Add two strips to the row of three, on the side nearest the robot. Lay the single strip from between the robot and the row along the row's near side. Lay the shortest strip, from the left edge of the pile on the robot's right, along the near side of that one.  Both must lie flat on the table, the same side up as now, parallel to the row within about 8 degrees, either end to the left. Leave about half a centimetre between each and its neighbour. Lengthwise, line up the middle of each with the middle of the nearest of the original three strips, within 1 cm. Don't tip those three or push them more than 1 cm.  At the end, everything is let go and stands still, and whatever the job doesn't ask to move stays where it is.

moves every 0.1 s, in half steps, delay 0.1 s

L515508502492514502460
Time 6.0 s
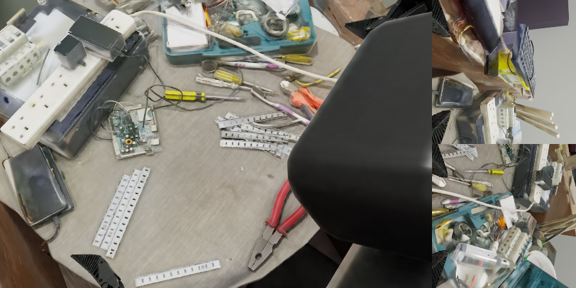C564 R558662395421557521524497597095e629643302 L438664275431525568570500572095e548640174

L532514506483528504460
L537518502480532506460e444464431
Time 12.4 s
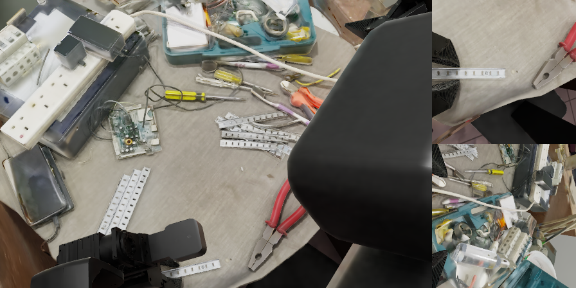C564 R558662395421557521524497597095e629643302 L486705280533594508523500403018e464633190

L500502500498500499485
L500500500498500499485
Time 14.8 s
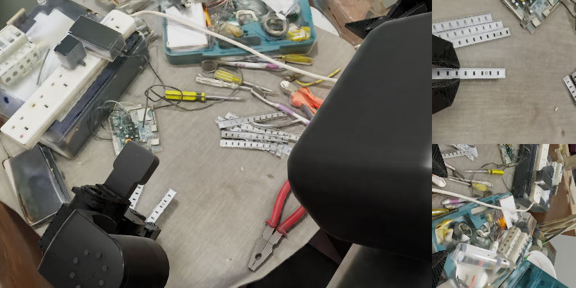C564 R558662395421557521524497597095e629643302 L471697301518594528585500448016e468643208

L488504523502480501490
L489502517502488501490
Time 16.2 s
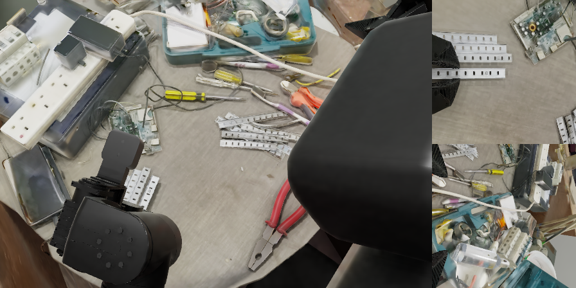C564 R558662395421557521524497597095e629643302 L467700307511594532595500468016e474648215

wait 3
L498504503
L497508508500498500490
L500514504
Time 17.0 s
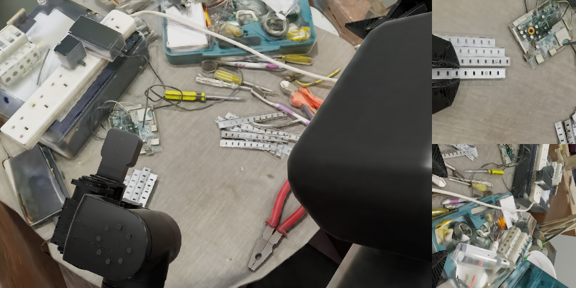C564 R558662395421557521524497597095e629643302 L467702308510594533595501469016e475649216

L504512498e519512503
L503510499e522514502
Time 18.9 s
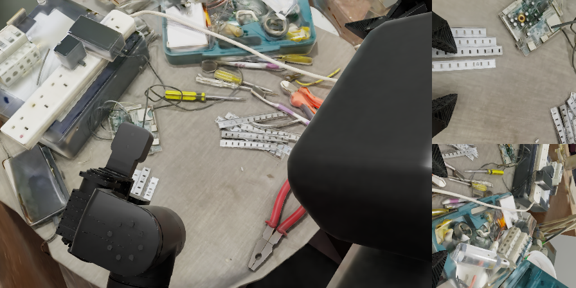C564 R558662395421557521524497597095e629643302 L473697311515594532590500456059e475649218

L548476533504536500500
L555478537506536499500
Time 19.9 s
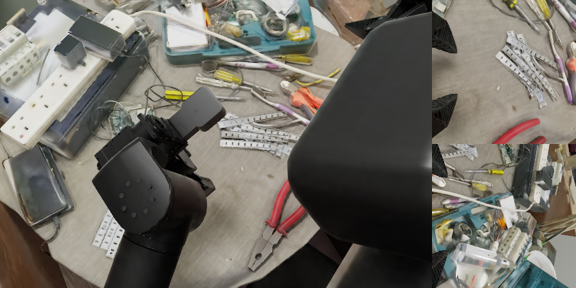C564 R558662395421557521524497597095e629643302 L497692325532591526558503419059e472645230

L537496528503522502500
L539500528502524501500
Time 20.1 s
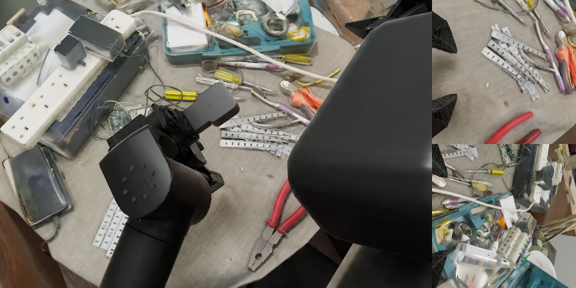C564 R558662395421557521524497597095e629643302 L503692329535591524549505413059e471643234

L551504535504530500500
L542502527503522499500
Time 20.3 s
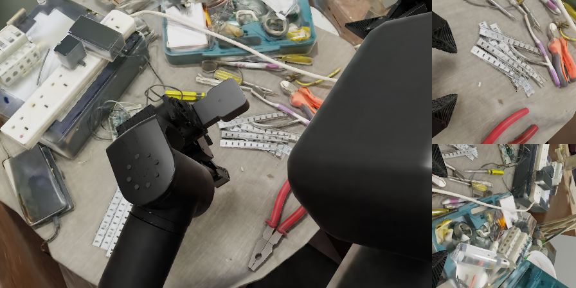C564 R558662395421557521524497597095e629643302 L508692333537590521539506408059e472643237

L538506526503522499500e496482536
L544506531504528500500e496478543
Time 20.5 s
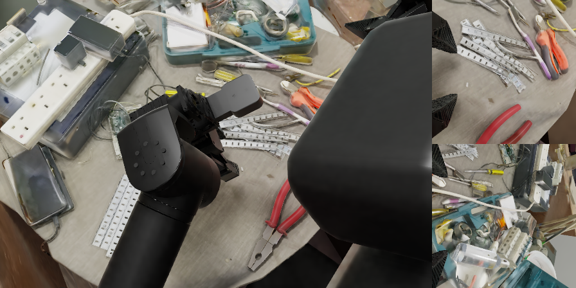C564 R558662395421557521524497597095e629643302 L511693334539590520534506406059e472642240

L530504524503520502500
L526506519502518501500
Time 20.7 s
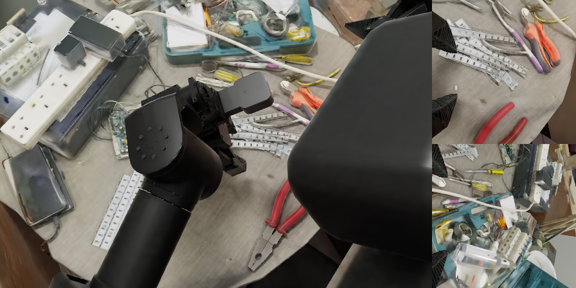C564 R558662395421557521524497597095e629643302 L515693337540590518525508404059e472640244

L526508519502520501500
L528506520503520499500
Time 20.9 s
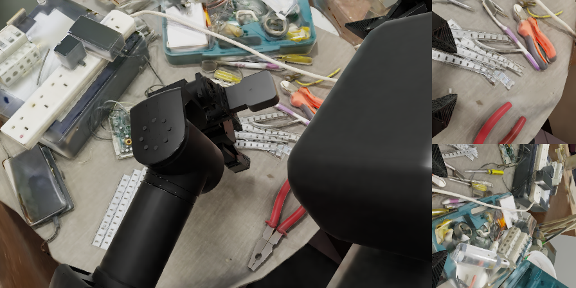C564 R558662395421557521524497597095e629643302 L519694339542590515517508402059e473639247

L517506514503514499500
L512506510502512501500e493482522
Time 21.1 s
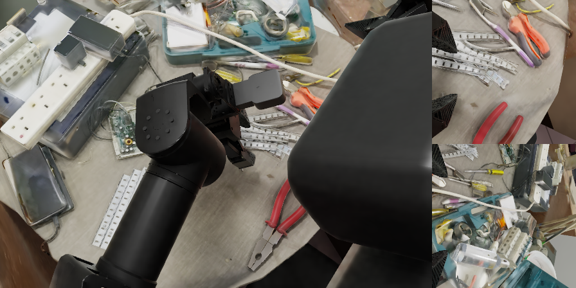C564 R558662395421557521524497597095e629643302 L521695341543589514512509401059e473639249

L512506510502512501500e490478522
L508504510501512503500
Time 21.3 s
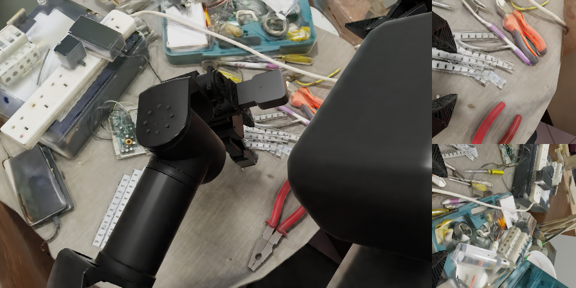C564 R558662395421557521524497597095e629643302 L523696341544589512508510401059e473637251

L509506508500510500500
L509506508502510501500
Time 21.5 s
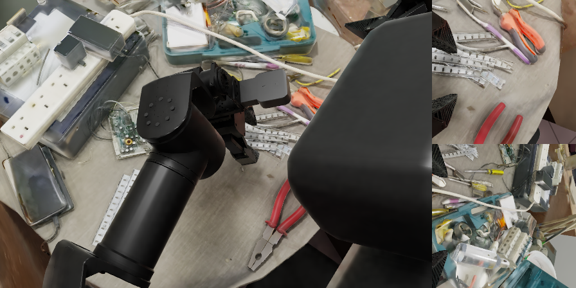C564 R558662395421557521524497597095e629643302 L524696342544589510503510401059e473636253

L509506508502510501500
L507502507502508501500
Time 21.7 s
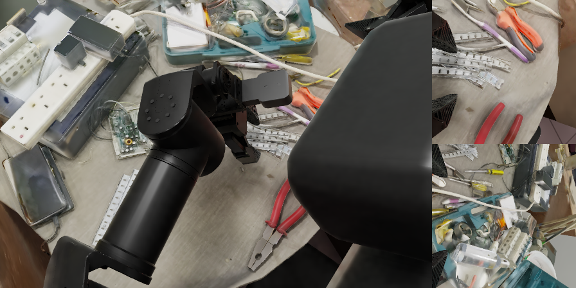C564 R558662395421557521524497597095e629643302 L525697343544589510500511401059e473636254

L502500504e494488510
Le492488505
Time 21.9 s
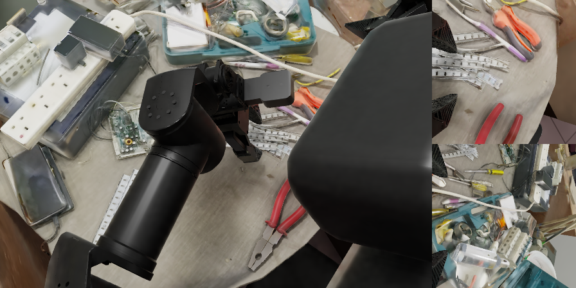C564 R558662395421557521524497597095e629643302 L526697344545589509498511401059e473635255

L496500500
hold
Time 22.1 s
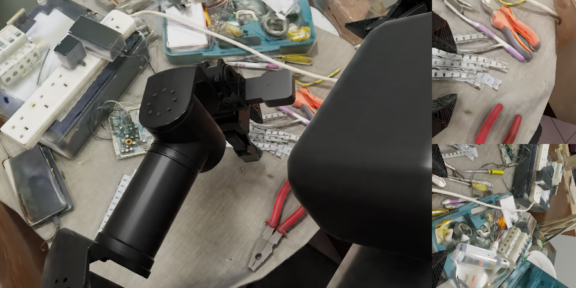C564 R558662395421557521524497597095e629643302 L526697344544589509498511401059e473634255

hold
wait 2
L506510499497502501466
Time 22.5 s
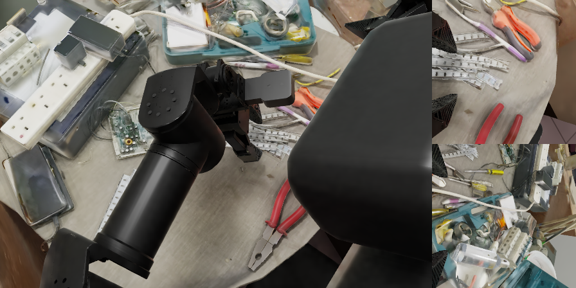C564 R558662395421557521524497597095e629643302 L525697344544589509498511401059e473634255

L511516498496504500466
L515518498496504500473
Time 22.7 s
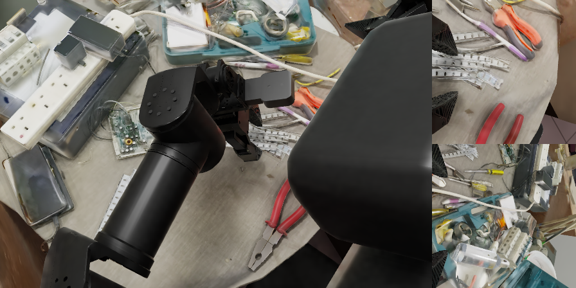C564 R558662395421557521524497597095e629643302 L526699343544589507497510401035e474634256

L513514499496502500490
L508514498
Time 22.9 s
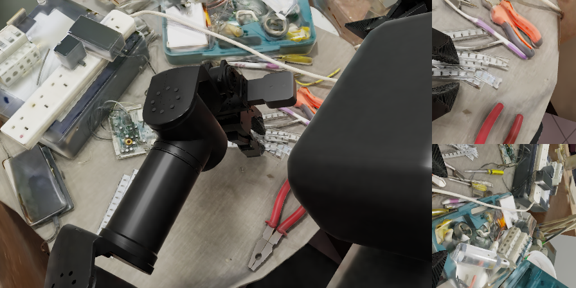C564 R558662395421557521524497597095e629643302 L527700343544590506496508400027e474634257

L506514499
L504516498e497494505
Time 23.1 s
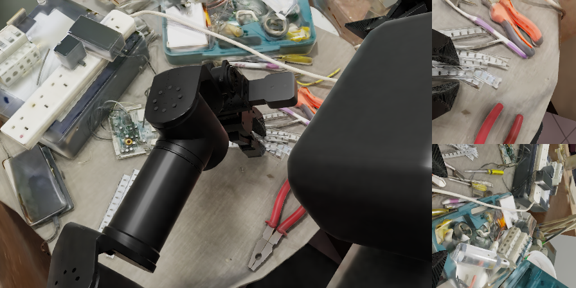C564 R558662395421557521524497597095e629643302 L527701343544590505496508400026e475634258

L506512499e495492504
L498510499
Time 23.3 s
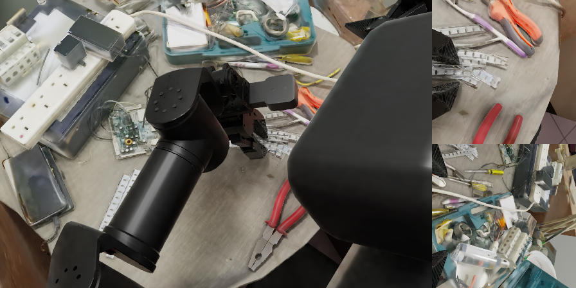C564 R558662395421557521524497597095e629643302 L528702343545589505496508400026e475634258

L499506502
L500502500
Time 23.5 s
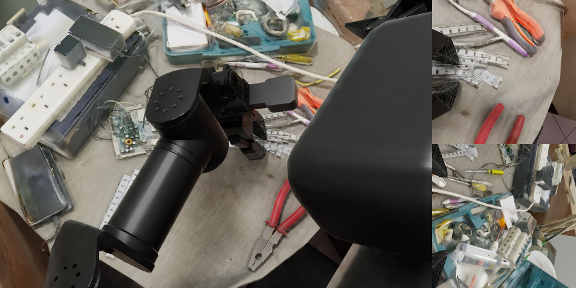C564 R558662395421557521524497597095e629643302 L528703343544589505496508400026e474633258

hold
hold
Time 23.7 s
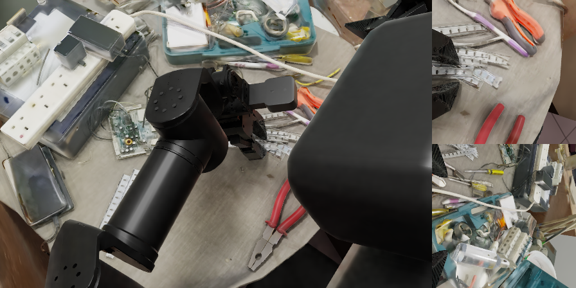C564 R558662395421557521524497597095e629643302 L528703343544589505496508400026e474633258

L500502500500500500474
L500502500500500500474
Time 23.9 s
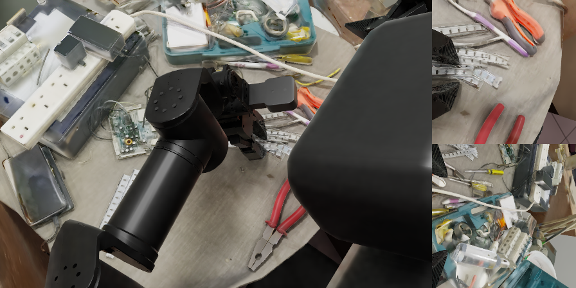C564 R558662395421557521524497597095e629643302 L528703344544589506496509400019e474633258

L502502497500502500482
L500504496498502499486
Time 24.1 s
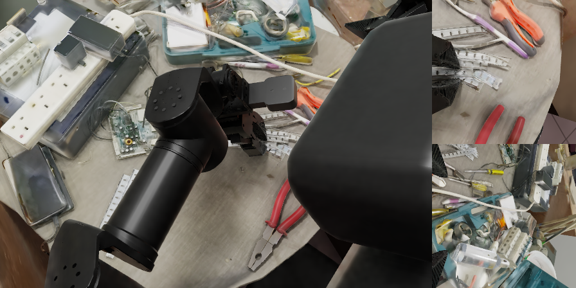C564 R558662395421557521524497597095e629643302 L528703344544589506496509400015e474633258

L500504496497500501486
L499504497499500502486
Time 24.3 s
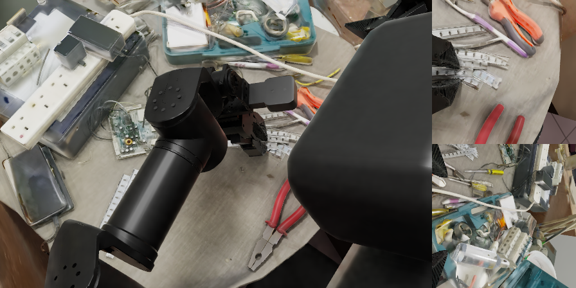C564 R558662395421557521524497597095e629643302 L528703344545589505495508400015e474633258

hold
hold
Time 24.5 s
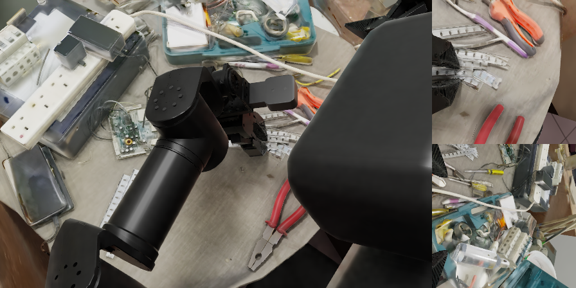C564 R558662395421557521524497597095e629643302 L528703344544589505496508400015e475633258

hold
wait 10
L499486497
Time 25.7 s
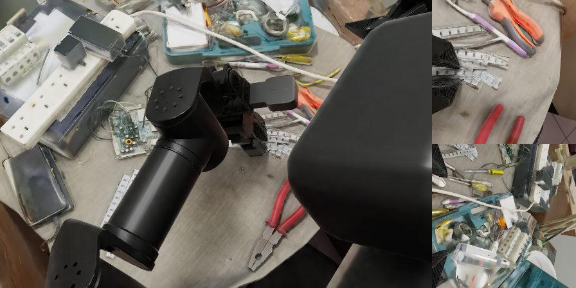C564 R558662395421557521524497597095e629643302 L528703344544589505495508400015e474633258

L499470497
L484464495500484500490
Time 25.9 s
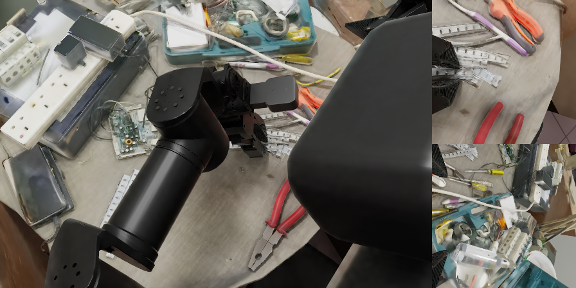C564 R558662395421557521524497597095e629643302 L528702342544590504495507400015e474633258

L469466492501468498490
L461472482499464497490
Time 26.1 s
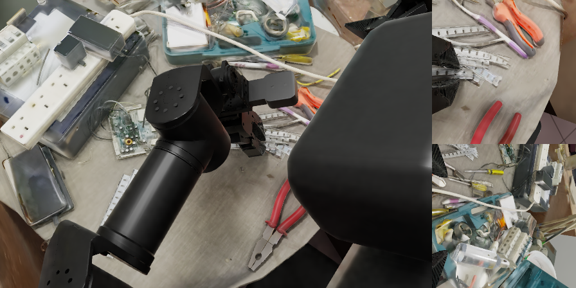C564 R558662395421557521524497597095e629643302 L524698341543590509507506400015e472633254

L462476478499466497490
L456478479501466498490
